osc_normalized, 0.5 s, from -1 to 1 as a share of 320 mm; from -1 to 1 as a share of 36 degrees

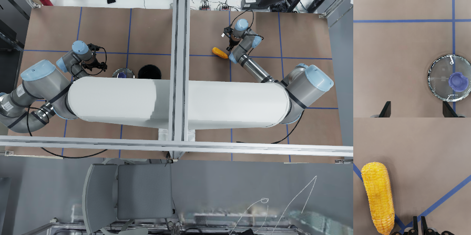R 639 -398 36, 0 0 -100, 78 -63 0, 10. L 385 543 169, 0 0 -100, -1 -100 0, 87. Camera -248 11 1616, 21 -1 -98, 2 -100 1

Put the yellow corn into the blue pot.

[-0.073, 0.205, 0.097, 0.006, 0.005, 0.262, -0.85, 0.000, 0.000, 0.000, 0.000, 0.000, 0.000, -0.99]
